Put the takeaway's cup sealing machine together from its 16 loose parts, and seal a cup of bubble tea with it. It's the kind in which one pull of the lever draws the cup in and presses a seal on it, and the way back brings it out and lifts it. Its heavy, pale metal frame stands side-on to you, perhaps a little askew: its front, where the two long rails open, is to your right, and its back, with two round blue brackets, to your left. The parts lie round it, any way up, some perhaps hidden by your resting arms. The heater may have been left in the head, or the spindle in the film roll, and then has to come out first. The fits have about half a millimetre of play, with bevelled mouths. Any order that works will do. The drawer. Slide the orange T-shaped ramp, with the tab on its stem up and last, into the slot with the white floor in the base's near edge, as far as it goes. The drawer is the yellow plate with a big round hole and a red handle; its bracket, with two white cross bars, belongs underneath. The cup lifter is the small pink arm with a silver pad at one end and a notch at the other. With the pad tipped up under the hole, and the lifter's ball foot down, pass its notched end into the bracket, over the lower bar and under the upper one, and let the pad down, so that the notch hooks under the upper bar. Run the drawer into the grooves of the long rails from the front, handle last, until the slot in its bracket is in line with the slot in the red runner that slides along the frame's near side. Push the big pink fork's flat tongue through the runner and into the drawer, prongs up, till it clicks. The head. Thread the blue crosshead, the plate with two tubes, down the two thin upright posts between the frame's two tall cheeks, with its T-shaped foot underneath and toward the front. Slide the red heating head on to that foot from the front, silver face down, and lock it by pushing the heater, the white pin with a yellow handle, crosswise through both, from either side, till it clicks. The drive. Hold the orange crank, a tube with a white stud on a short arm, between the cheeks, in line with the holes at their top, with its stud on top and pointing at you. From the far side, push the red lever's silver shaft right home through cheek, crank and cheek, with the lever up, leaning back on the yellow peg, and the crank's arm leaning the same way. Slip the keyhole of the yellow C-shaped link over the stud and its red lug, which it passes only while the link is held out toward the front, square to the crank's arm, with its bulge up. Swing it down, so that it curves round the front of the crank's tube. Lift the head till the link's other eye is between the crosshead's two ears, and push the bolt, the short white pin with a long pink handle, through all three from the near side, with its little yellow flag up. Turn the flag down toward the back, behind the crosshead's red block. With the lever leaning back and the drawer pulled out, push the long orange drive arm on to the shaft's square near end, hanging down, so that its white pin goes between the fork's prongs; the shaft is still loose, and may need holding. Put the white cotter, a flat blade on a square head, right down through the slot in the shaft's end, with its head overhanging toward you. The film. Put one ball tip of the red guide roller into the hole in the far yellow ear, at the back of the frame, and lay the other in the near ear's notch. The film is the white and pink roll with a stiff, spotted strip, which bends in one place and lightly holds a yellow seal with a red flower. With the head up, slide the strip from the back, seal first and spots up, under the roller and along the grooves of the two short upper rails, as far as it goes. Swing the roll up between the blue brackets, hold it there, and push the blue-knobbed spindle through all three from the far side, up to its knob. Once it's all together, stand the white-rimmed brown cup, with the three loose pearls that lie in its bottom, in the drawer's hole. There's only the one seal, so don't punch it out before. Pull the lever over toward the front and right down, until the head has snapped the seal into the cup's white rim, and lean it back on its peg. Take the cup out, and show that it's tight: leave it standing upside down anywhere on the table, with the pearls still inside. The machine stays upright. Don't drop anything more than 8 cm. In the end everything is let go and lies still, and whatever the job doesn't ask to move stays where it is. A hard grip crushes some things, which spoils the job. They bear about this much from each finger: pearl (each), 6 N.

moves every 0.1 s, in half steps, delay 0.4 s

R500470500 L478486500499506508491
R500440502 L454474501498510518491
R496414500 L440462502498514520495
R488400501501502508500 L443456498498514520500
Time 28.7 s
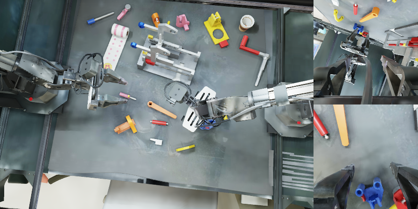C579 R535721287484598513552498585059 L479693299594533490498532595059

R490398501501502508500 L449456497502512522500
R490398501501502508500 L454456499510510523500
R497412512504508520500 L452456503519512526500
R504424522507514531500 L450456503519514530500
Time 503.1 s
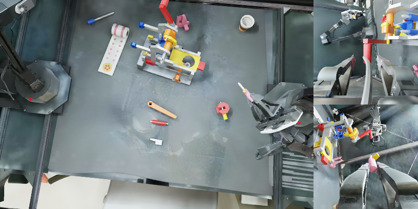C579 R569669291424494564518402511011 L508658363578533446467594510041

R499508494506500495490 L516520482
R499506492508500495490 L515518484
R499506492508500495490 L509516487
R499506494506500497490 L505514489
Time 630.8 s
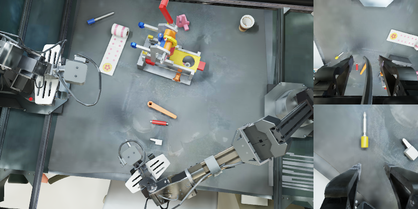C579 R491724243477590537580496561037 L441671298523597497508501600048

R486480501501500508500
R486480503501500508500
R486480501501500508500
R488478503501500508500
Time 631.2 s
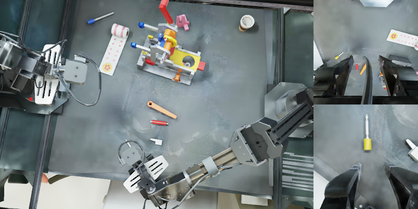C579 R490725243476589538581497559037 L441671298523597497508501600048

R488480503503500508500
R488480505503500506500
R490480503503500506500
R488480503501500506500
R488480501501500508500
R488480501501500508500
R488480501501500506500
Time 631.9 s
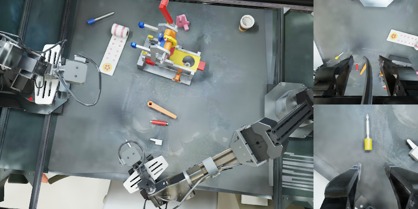C579 R490725243475589539581497558037 L441671298523597497508501600048

R488478503501500506500
R488478503501498506500
R488480503501498506500
R488480503503500506500
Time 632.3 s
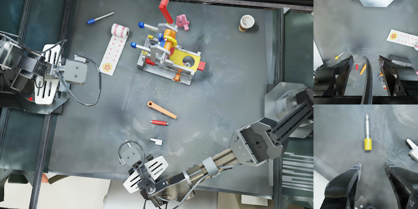C579 R489725243475589538581498558037 L441671298523597497508501600048

R488480503501500506500
R488480503501500508500
R488480501501498508500
R488478503501498506500
R490476505503500506500
R490478505
R490478503501500506500
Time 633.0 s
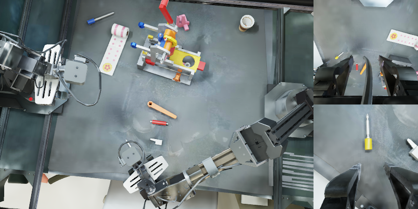C579 R489726243475589538581498558037 L441671298523597497508501600048

R488476503501498508500
R488478503501498508500
R488478503501500506500
R488474503501500506500
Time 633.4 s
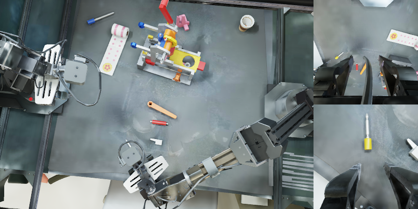C579 R490726243476589538581497558037 L441671298523597497508501600048

R488472503501500508500
R486476503501500508500
R486474503501500508500
R484474506503500510500
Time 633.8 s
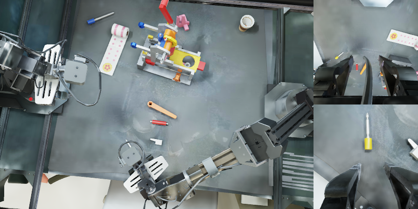C579 R490726243476589538581497558037 L441671298523597497508501600048

R479474510503502512500
R477474510503502514500
R477476512501502514500
R479476510501502512500
R485478510503502508500
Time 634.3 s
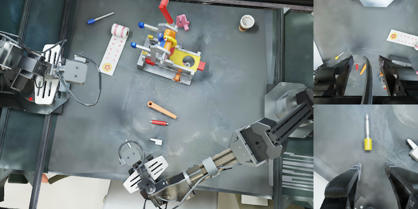C579 R489726243475589539581498558037 L441671298523597497508501600048

R487476511503502508500
R487478509503500508500
R487478507501500508500
R487478507501500506500
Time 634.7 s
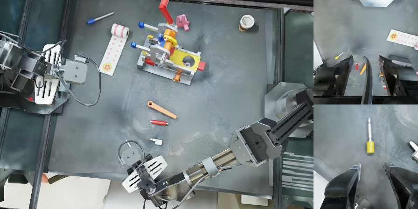C579 R488725244472588539582500557037 L441671298523597497508501600048

R489478507501500506500
R489478507501500506500
R489476507501500506500
R489476509501500506500
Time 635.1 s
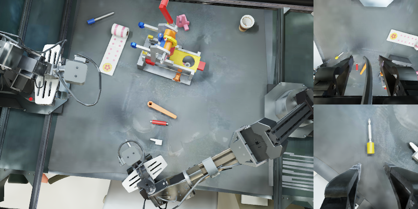C579 R488725244472587540582500557037 L441671298523597497508501600048

R487476509503500506500
R487476509501502508500
R489478507503500508500
R487478509503500506500
R487476509501500506500
R489478509501500506500
R489478509501500506500
R489476507501500506500
R489476509501500506500
R489478509503500506500
R489478509503500506500
R487478509503500506500
R487478509501500506500
R487478509503500508500
R487478507501500508500
R485478512501500506500
R483476514501500506500
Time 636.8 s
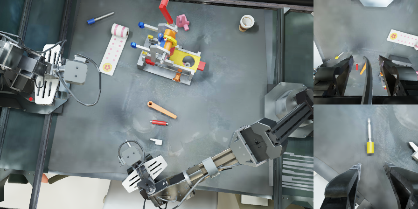C579 R488725244472588540582500557037 L441671298523597497508501600048

R482478518503502506500
R478478520503502508500
R480478518501502508500
R482478518501500508500
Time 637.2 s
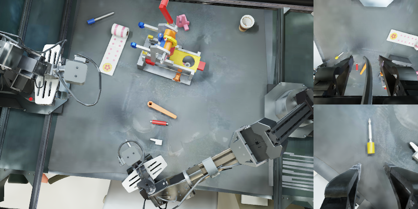C579 R487725244472588539582500557037 L441671298523597497508501600048

R482478518503500506500
R485478516503502506500
R485478516501502506500
R483478516501502506500
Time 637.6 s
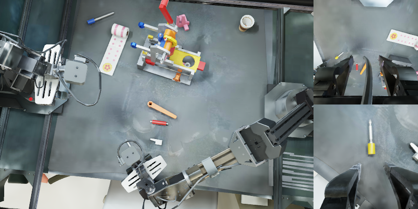C579 R487725244471587539582501557037 L441671298523597497508501600048

R485480516503502506500
R485480516501502506500
R485480516501500506500
R483480516503502506500
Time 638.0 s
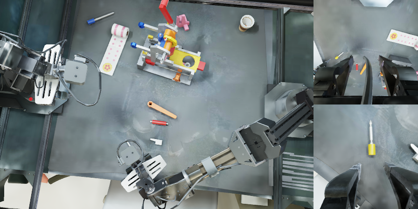C579 R487725244472587540582501557037 L441671298523597497508501600048

R485480516503502506500
R485480514501502506500
R483478516501500508500
R486478518501500508500
R485478516503500506500
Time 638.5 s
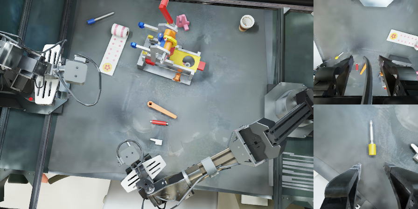C579 R487725244472587540582500557037 L441671298523597497508501600048

R485474516503502506500
R485470516501502508500
R483474516501502508500
R483474516501502508500
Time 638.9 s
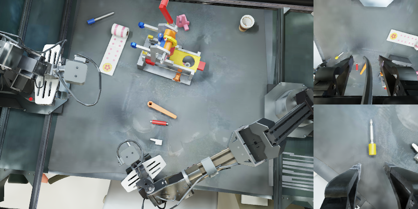C579 R487726244472587539582500558037 L441671298523597497508501600048

R485474516503502508500
R486474518503502506500
R486474518501502506500
R485474514501502506500
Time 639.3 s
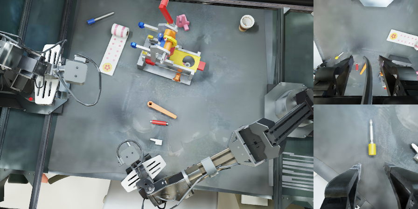C579 R487726244472587539582500558037 L441671298523597497508501600048

R483474516501502508500
R483476516501502508500
R485476516501502508500
R485476516503500506500
R485476516503500506500
R485474516503502508500
R484478518501502508500
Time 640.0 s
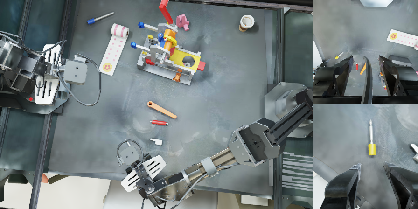C579 R487726244472587539582500558037 L441671298523597497508501600048

R482482520501502508500
R482484522501502506500
R482488524503502506500
R483492526503502506500
R482492522503502506500
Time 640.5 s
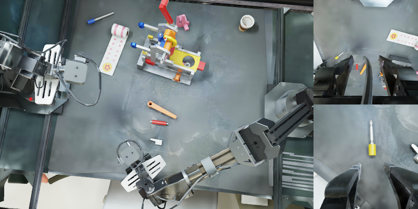C579 R486726244471587539582501558037 L441671298523597497508501600048

R482492522503502506500
R483496526503502506500
R480490524503502506500
R482492524503502506500
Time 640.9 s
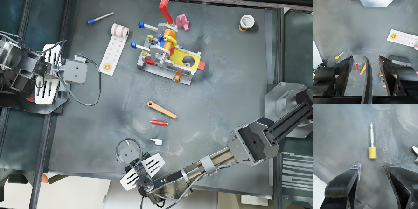C579 R485727245471587539582501557037 L441671298523597497508501600048

R483494526503502506500
R480490522501502506500
R484490522503502506500
R486488520
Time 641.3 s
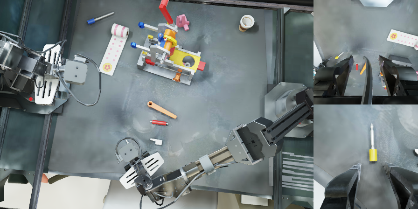C579 R485729246472587540582500557037 L441671298523597497508501600048

R484482518503502506500
R487484515
R485480514501500506500
R483480516501500508500
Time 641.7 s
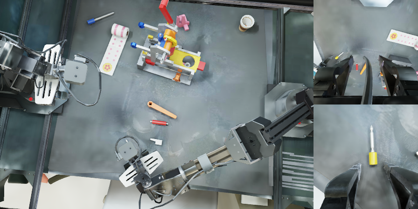C579 R484730247471587540582501557037 L441671298523597497508501600048

R483478516501502508500
R487480515501502506500
R488478517
R487480515
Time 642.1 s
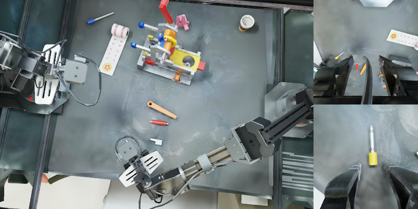C579 R484730247471587540582501557037 L441671298523597497508501600048

R487480515
R487482515
R488480517
R487480515
R487480515
R488480517
R487478515501502506500
R487480515501502506500
R487480515
R487480515
R488480517
R488478517501502506500
R487480515
R487480515
R488480517
R487478515501502506462
R487480515501502506462
R487480515503502506477
R487480515503502506489
R487480515501502506489
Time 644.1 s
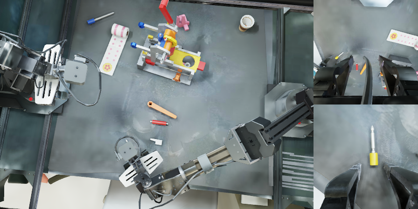C579 R484730247471587540582501557023 L441671298523597497508501600048

R487480515501502506489
R487480515
R487480515
R487480515
R487480515
R489480513
R489480513
R489480513
R491480511
R492482505
R496486500
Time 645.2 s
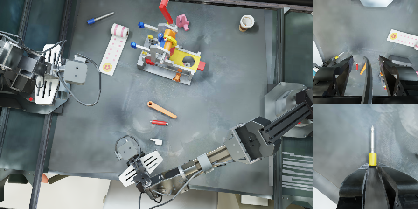C579 R484730248471587540582501557012 L441671298523597497508501600048

R498490498
R498490498
R498490498
R498490498
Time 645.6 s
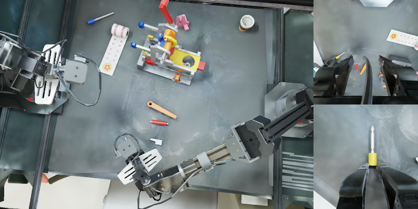C579 R483729250470586541582502557012 L441671298523597497508501600048

R498492498
R498494498
R498492498
R498492498
R498492498
R498492498
R498492500
R498492498
R498492498
R498492498
R498494500
R498474498
R500454498
R503428510502498500490
R504410524504494500490
R512414535512484497490
R517424545521474492490
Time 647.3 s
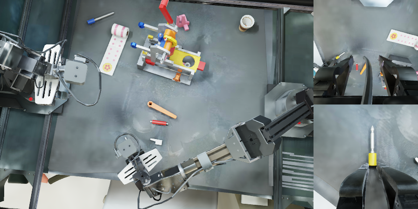C579 R483727250471586541583501556012 L441671298523597497508501600048

R516446541525470487490
R513458533527468485490
R513468525526468483490
R513470525526468483490
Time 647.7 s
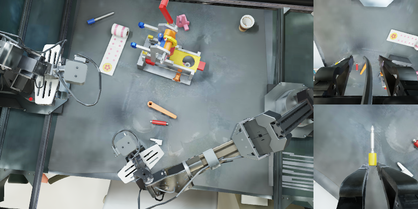C579 R485713255469584544577495563012 L441671298523597497508501600048

R512474521526468483490
R512476517526468483490
R509478513526468483490
R507482511526468481490
